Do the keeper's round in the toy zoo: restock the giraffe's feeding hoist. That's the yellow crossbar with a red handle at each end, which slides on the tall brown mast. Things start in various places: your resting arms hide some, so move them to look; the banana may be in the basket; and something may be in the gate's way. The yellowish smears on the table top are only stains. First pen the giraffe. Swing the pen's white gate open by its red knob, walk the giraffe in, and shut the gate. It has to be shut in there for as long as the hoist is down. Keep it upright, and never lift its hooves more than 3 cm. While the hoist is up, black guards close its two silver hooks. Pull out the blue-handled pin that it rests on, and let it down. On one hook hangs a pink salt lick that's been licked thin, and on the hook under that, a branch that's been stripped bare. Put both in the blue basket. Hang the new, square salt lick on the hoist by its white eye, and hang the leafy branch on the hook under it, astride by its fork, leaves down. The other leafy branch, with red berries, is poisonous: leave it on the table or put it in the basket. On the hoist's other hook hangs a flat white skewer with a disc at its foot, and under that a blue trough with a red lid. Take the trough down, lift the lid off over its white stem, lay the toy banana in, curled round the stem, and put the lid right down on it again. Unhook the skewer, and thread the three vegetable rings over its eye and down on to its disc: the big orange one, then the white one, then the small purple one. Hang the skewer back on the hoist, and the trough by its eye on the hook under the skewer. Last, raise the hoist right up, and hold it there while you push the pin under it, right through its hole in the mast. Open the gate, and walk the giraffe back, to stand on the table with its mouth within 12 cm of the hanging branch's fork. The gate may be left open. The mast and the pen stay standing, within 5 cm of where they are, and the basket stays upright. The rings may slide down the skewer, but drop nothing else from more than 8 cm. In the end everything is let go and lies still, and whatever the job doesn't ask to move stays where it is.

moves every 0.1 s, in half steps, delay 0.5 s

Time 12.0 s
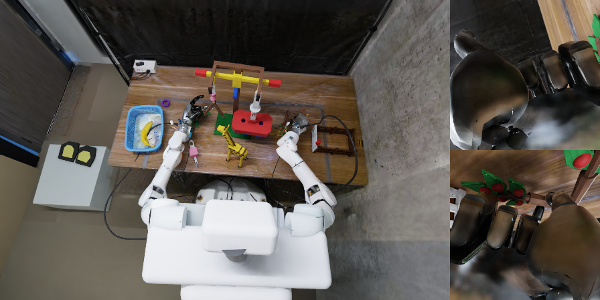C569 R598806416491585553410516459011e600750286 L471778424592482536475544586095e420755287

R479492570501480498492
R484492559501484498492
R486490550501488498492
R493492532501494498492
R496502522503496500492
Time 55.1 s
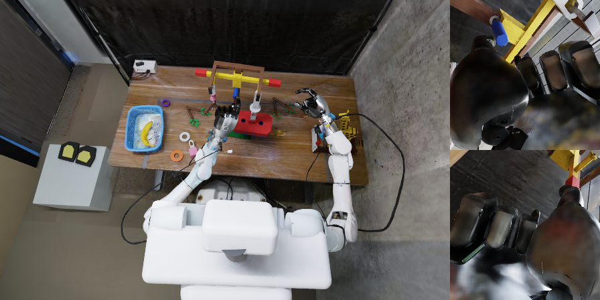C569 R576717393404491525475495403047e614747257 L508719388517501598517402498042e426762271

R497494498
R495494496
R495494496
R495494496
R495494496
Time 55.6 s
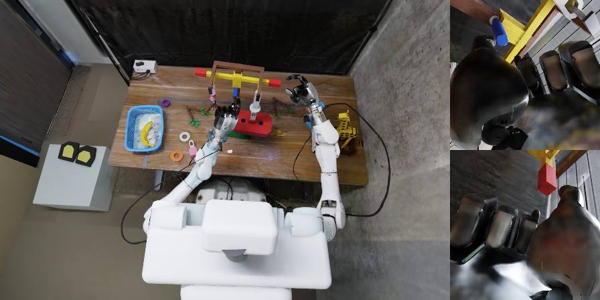C569 R565704398405474518482499402047e608751268 L508719388517501598517402498042e426762271

R495494496
R497496498
hold
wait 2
R478500503 L504500518
R457500507 L507502531503500500500
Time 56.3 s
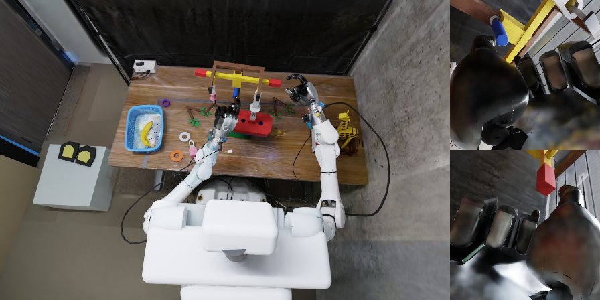C569 R564703398405474517482500402047e607751269 L508719388517501598517402498042e426762271

R451502507 L507500533
R459500506 L505500529
R469500507 L504498524
R475500503 L504498518
R480500502 L503498515
R486500502 L503500510
R488500503 L503500510
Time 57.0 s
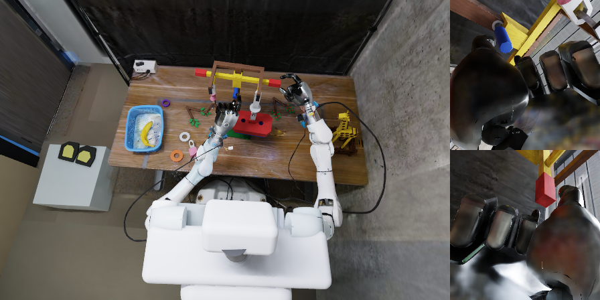C569 R557703399405473517482500402047e605752270 L509719393517500599517402497042e428762274

R486502505 L503500510
R485502503 L504498511
R485500503 L503498510
R490500503500500500460 L502498507501498498460
R496500502500500500460 L502500501500498500460
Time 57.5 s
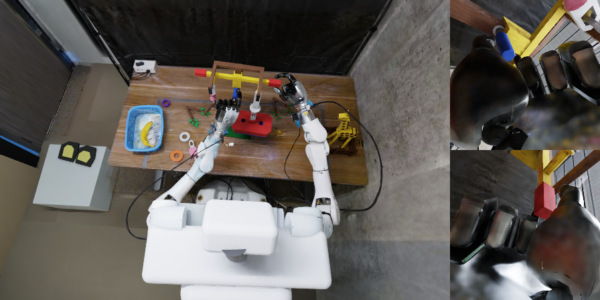C569 R552703400405473517483500402047e604753271 L510719397517500599517402497042e430762278

R500502500498500499476 L501500498500500500486
R500502500498500499483 L500500500500500500486
R500502500500500500483 L500500500500500500486
R500502500500500500483
hold
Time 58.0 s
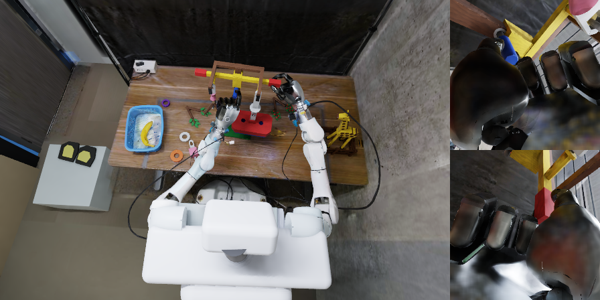C569 R549703400405473517483500401023e603754272 L510719399516499599517402497017e431762279

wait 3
R500496500
R500490500
R500490500
R500490500
R498492499
R498492499
R498492499
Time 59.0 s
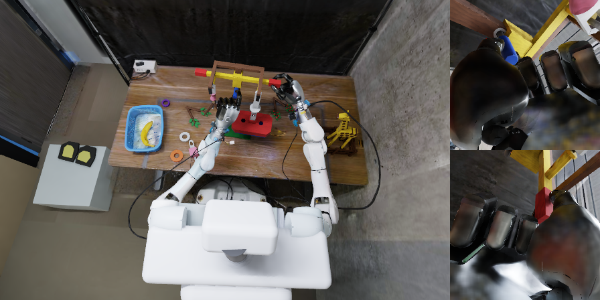C569 R549703401405473517483500402020e603754272 L510719399516499599517402497017e431762279

R500492497
R500492497 L499500494
R498492499 L497500488
R498494499 L499500489
R500492497 L497500488
R500492497 L498500486
R500494497 L497500488
R498494499 L498500493
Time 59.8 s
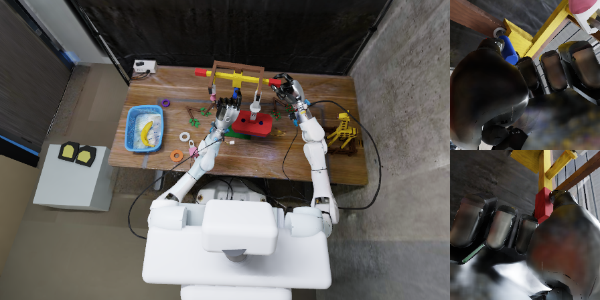C569 R549703401405474517483499402020e603753272 L510719399516499599517402497017e431762279

R498494499
R500494497
R500492497
R498492499
R498494499
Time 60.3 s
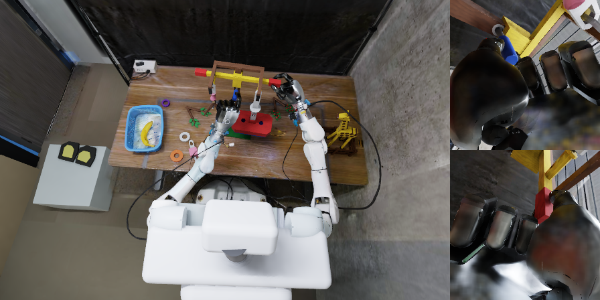C569 R549703401405474517483499402020e603753272 L510719396516499599517402497017e430762277

R500494497
R500492497
R500492497
R498494499
R498494499
R500492497
R500492497
R500492497 L499500489
R498494499 L497500478
R498494499 L494502465
R500494497 L494502459
R500494497 L493502457
R500494497 L492500455
R498494499 L490500454
R498494499 L491500453
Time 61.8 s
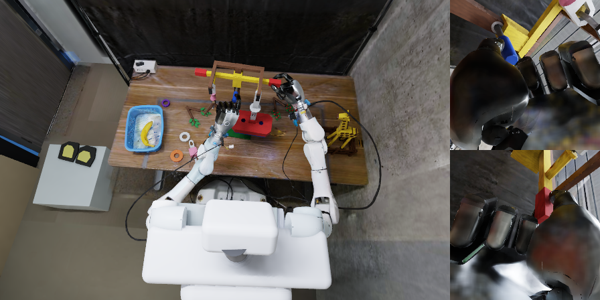C569 R549703401405474517483499402020e603753272 L509719393516499599517402496017e429762274

R498524499 L494500472
R498554499 L497500490
R500548500
R500556500 L497496500
R500568500 L497496500
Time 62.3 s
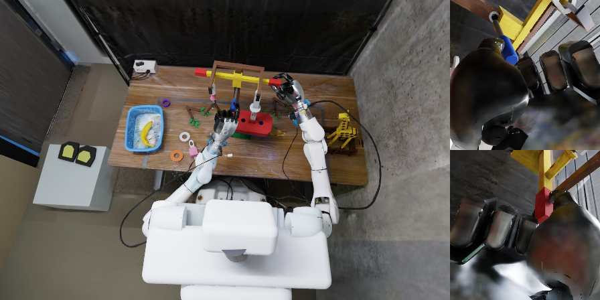C569 R549703401405474517483499402020e603754272 L508719382517499599517402496017e425762267

R500556500
R499558502
R499564502
R499554502
R499548502
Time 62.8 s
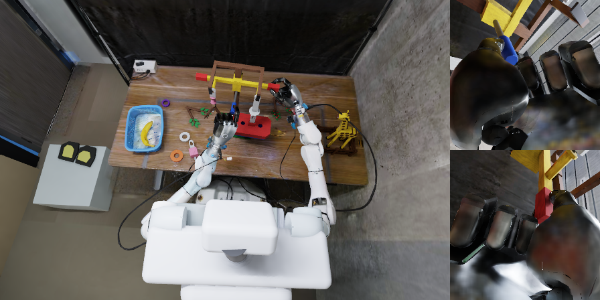C569 R549712401405473517483501402020e600755271 L508720380517500599517402497017e424762264

R500548500
R500538500
R499532502
R499530502
R499526502
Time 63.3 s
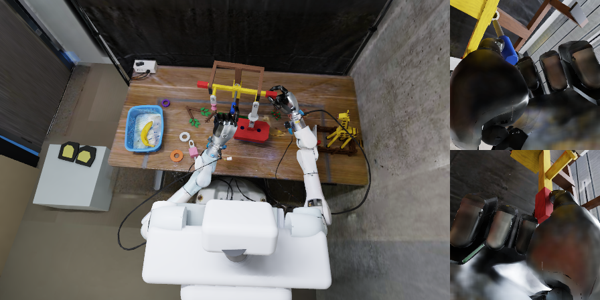C569 R549724401405473516483500401020e597758270 L507719380517500599517402497017e424762264

R499514502 L502502507503500500490
R499504502 L503502512
R500504500 L505504517503502500490
R500504500 L505502517506502499490
R499504502 L505502517
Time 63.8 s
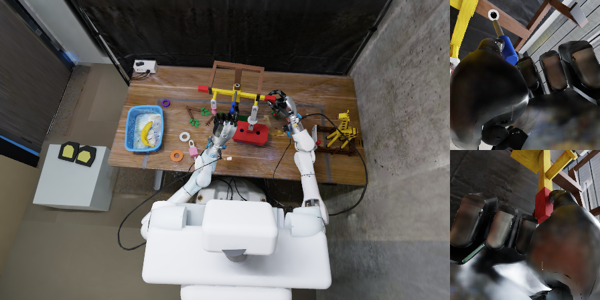C569 R549732401405473517483500402020e594759271 L507719380517500599517402497017e424762264

R499504502 L505502517
R500504500 L505502509
R500504500 L505502504
R499504502 L506502499
R499504502 L506502499
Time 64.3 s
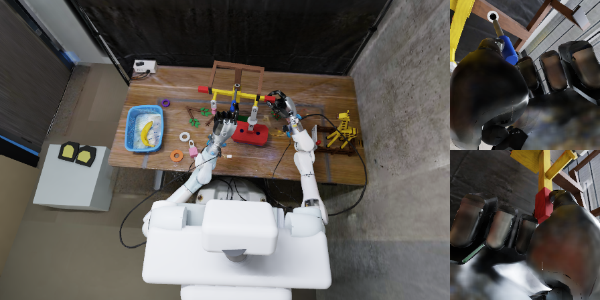C569 R549733401405473517483500402020e594759271 L507720383517496598517402494017e425762267

R500504500 L506502499
R500504500 L506502499
R499504502 L506502499
R499504502 L504502498
R500504500 L503502500
R500504500
R499504502
R499504502
R500504500
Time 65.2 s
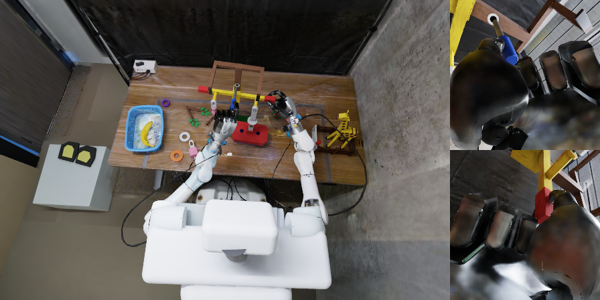C569 R549733401405473517483500402020e594759271 L508720385517496599516402493017e426762268

R500504500
R499504502 L503500502503500500490
R499504502 L505500507
R500504500 L503500515
R500504500 L502498517
R499504502 L500498513
R499504502 L501498511
R500504500 L502498514
R500504500 L503498515
R499504502 L503498515
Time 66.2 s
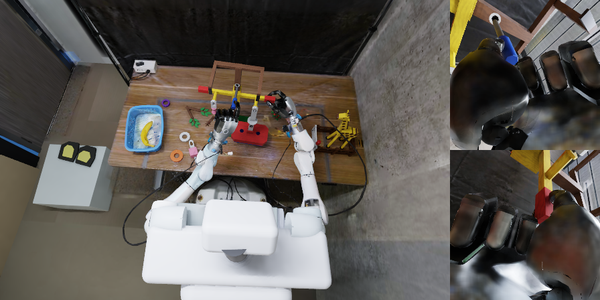C569 R549733401405473517483500402020e594759271 L509720387517495598516402492017e428762270

R499504502 L501500508
R500504500
R500504500
R499504502
R499504502
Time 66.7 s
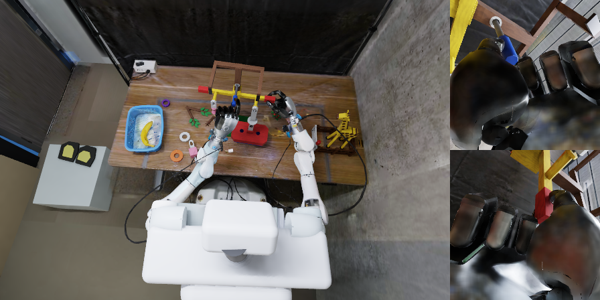C569 R549733401405473517483500402020e594759271 L509720390517495598516402492017e429763273

R500504500
R500504500
R499504502
R499504502
R500504500
R500504500
R499504502
R499504502
R500504500 L503500512
R500504500 L505500527
R499504502 L505500532
R499504502 L503498528
R500504500 L503498522
R500504500 L502500514
R499504502 L501500511
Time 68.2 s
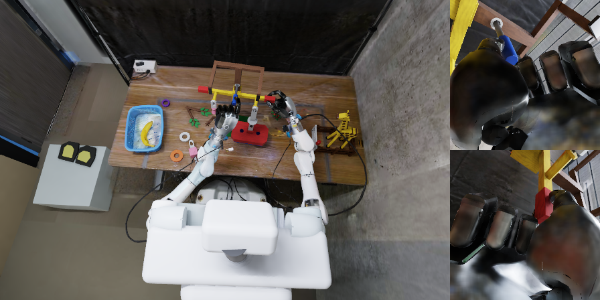C569 R549733401405473517483500402020e594759271 L509720392517495598516402492017e430763274

R499504502 L502500514
R500504500 L502500517
R500504500 L502500517
R499504502 L502500514
R499504502 L501500508
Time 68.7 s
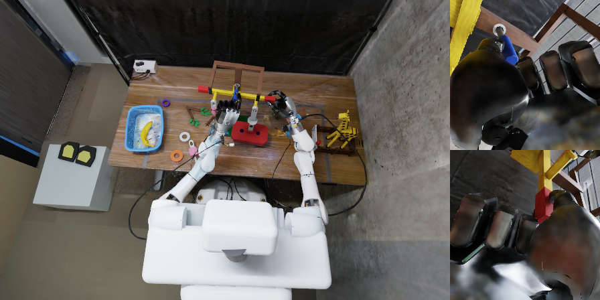C569 R549733401405473517483500402020e594759271 L510720397517495598516402492017e432762278

R500504500
R500504500
R499504502
R499504502
R500504500
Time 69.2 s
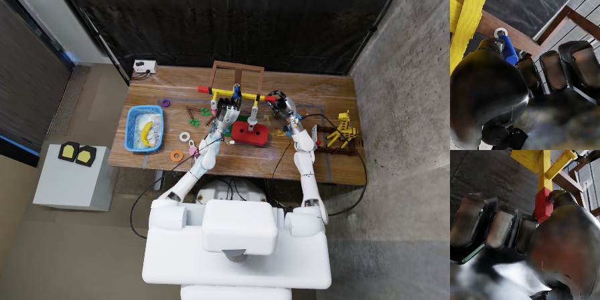C569 R549733401405473517483500402020e594759271 L511720400517495598516402492017e433762281

R500504500
R499504502
R499504502
R500504500
R500504500
R499504502
R499504502
R499504502500500500528 L500500500501500498526
R500504500500500500528 L500500500501500498526
R500504500498500499522 L500500500502500501518
R499508502498500499505
R502508501
R502510501
R502508501
R528508497 L495500471
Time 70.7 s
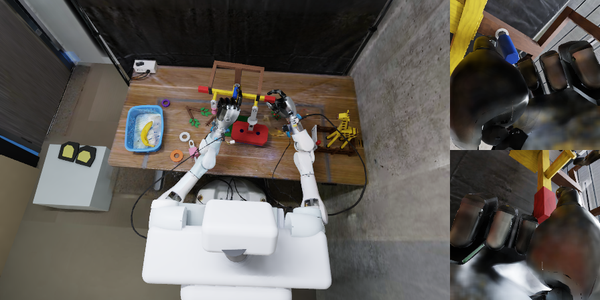C569 R549732401405473516483501401040e594759271 L511720400517494598516402492036e434762281

R555510492 L489502443
R570514491 L467514439492494497518
R566520491495504496500 L448526449485488493518
R545520495495502496500 L457520467487490495509
R526532493496504489491 L454522481484488495500
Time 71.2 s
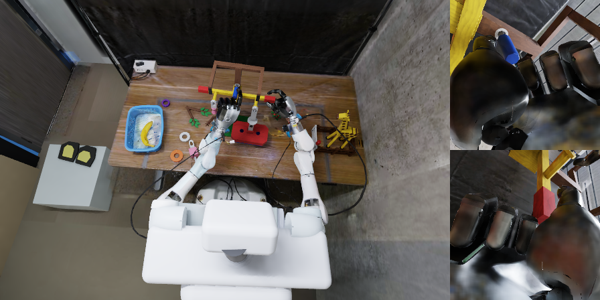C569 R550732400405473516483501401042e594759271 L511720399517494598517402491037e433762280

R515544491496504482491 L439526490481484492500
R515550491495504481500 L433528491481482492500
R506556489494506478500 L433530491481482492500
R494564488493508474500 L429528493479482491500
R488564483493506474500 L432528493481482492500
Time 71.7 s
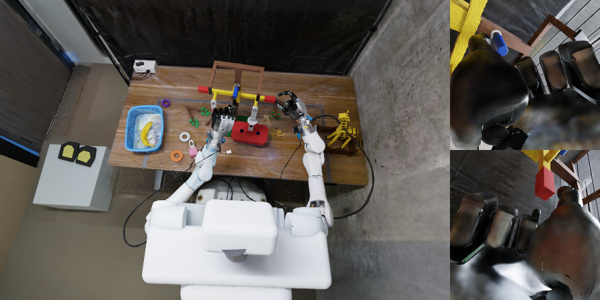C569 R562733398405475517482501402042e599757269 L503723389511501599514401499053e427763267

R482564481493506474500 L432528495479482494500
R479566481493506474500 L431530497478482493500
R475564480494506475500 L431528497481482492500
R470566479494506475500 L432530495481482492500
R467568477493506474500 L430532499481480492500
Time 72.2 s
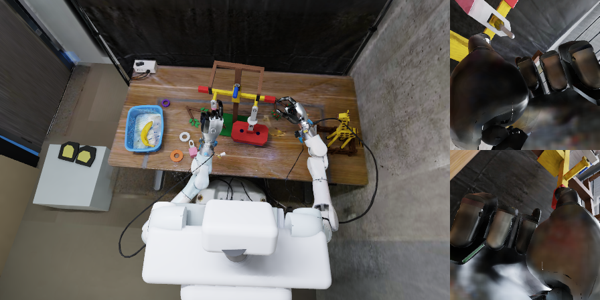C569 R562744396403494522478502402036e602755264 L487729388496518598507402518054e425762257

R466566476493504474500 L430528499481480492500
R466564476494504475500 L432530500479482491500e493496487
R464566477494506475500 L430530501481482492500e492496491
R464566474493506477500 L432528503481482492500
R464564474493504477500e508492476 L432530503481482492500
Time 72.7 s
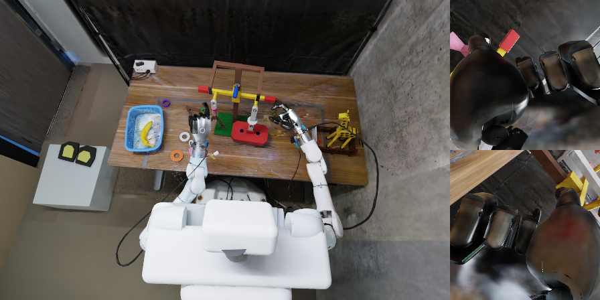C569 R556756393405516528473505404036e605754257 L471737388483536592497407536054e424761250

R466566476494504475500e509492479 L434530504481482492500
R466566476494504472500 L434532504481482492500
R479542481495502483500 L435530505481482492500
R491518488 L434530507481482492500
R502510497 L434528509482482494500
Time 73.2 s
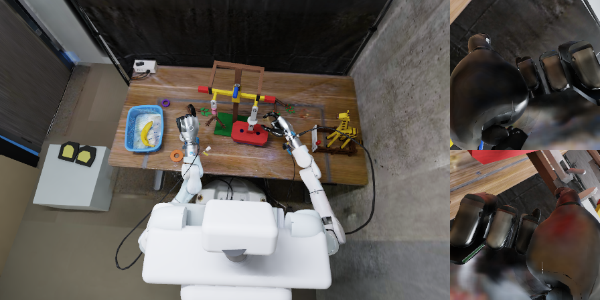C569 R548770389413537531469508405036e605754251 L454745389472553580484415550054e423760247

R504510498 L436528511482480494500
R504510498 L436532511481480492500
R504510498 L437530512481482492500
R504510498 L435530512481482492500
R504508498 L435534512481480492500
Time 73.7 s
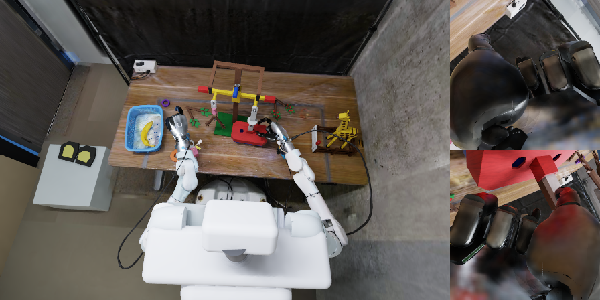C569 R542778385419549532469510406036e606753248 L438754390465568564471427561054e424761249

R502506497 L439532513482482494500
R501504498 L442534513482482494500
L439536513481480492500
L443534514481482492500
L442532516481482492500
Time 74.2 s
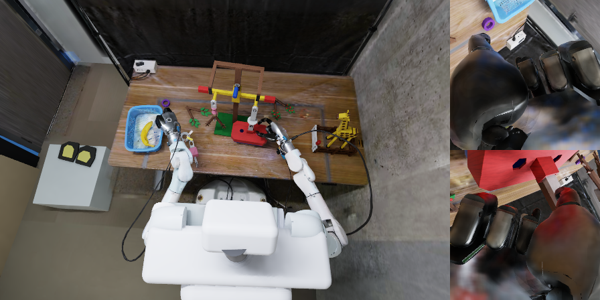C569 R542778385419549532468510406036e606753248 L423763392460580545456441567054e425762256

L440536514479480494500
L446534514482482494500
L449536516481482492500
L445542515479480491500
L453536514481482492500e523492558
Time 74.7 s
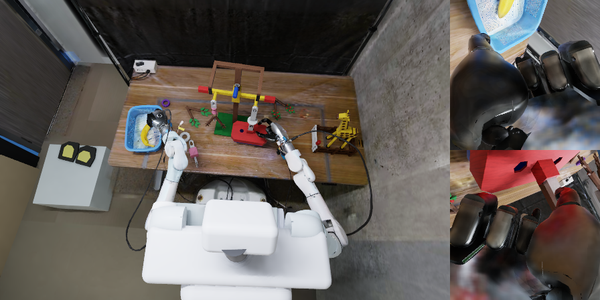C569 R543779385419550532468509406036e606753248 L409773394460589523442456569054e426762266

L453536514481480492500e526490564
L458540515482480491500
L459536514483482492500
L475520509491490495500
L481516508491492495500
